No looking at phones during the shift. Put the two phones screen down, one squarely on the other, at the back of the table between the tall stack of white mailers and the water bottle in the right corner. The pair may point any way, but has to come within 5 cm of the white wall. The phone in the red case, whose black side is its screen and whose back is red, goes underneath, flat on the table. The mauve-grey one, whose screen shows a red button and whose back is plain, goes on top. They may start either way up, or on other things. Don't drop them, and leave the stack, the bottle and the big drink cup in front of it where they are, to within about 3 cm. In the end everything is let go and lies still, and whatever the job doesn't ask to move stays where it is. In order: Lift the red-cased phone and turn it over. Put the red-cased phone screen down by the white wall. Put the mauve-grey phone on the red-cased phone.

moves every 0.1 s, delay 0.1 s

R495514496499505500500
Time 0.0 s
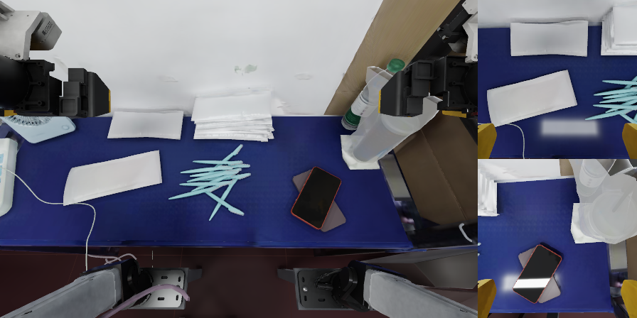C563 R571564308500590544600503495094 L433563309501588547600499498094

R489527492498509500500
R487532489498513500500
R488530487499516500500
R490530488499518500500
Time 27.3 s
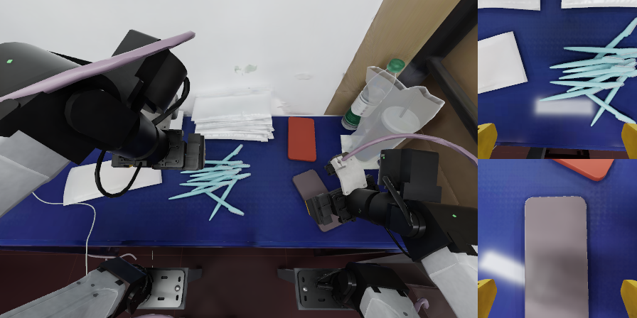C563 R554620288483588544593500536094 L464588298496595532600504499093

L502490494504502496500
L503490495505502496500
L503490495505502496500
L503490495505502496500
L503490495505502496500
L503490495505502495500
L503490495505501495500
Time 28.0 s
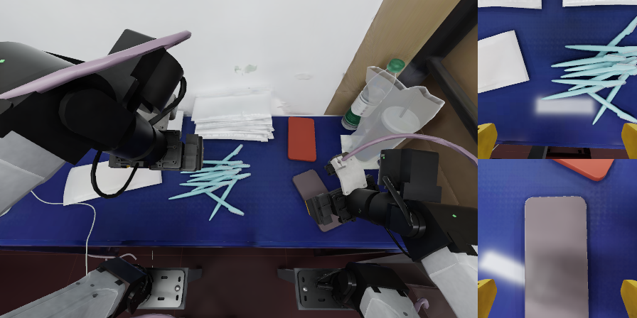C563 R554620288483588544593500536094 L464588298497595532600504498093

L502492496504501496500
L502495497502501497500
L502496497502501498500
L502496498502501498500
L502496498502501498500
L502496498502501498500
L502496498502501498500
L502496498502500498500
L502496498502500498500
L502496498502500498500
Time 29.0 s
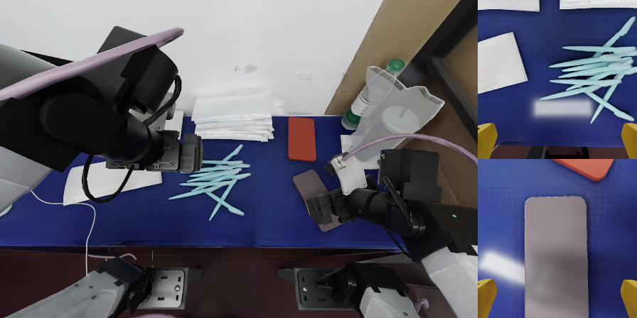C563 R554620288483588544593500536094 L464587298499594534600502498093

L501497498
L501497498
L502498498
L502498499
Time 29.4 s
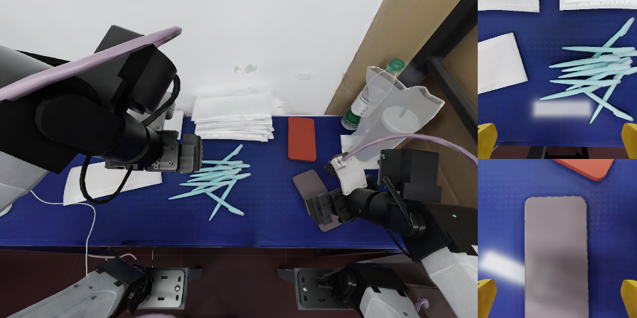C563 R554620288483588544593500536094 L464586297499594534600502498093

L501498499
L501498499
L502498499
L502498499
L501498499
L501498499
L501498499
R501509498 L502498499
R501518496500499500500 L502498499
R500516494 L502498499
R500515494 L501498499
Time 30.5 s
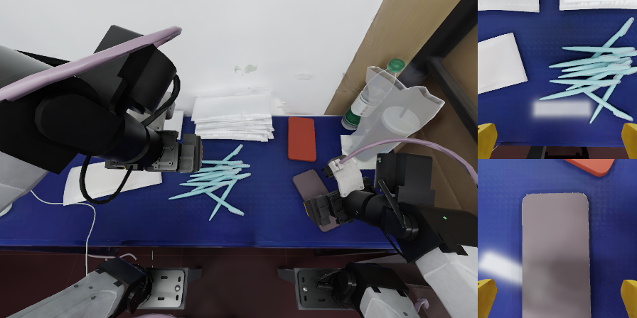C563 R554624287483589543593501536094 L464586297499594534600502498093

R500513496 L501498499
R500515495 L501498499
R500510496 L501499499
R501508497
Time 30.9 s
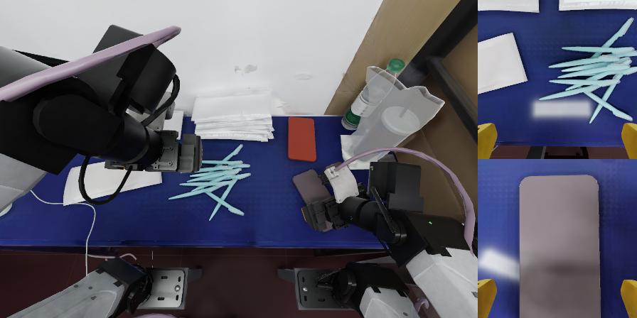C563 R554629286483589543593501537094 L464586297499594534600501497093

R501507498
R501508498
R500508498
R500508497
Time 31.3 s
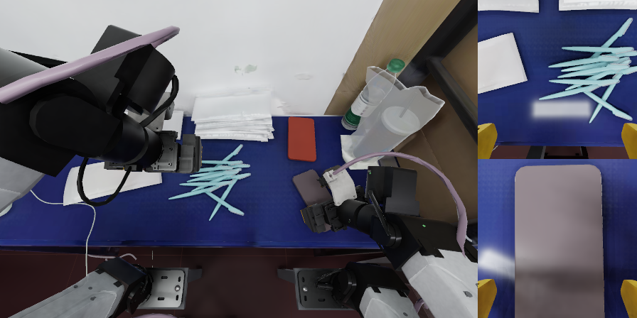C563 R554631286483588544593500536094 L464586297500594534600501497093

R500508497500498501500
R500505498
R499502499
R498500499
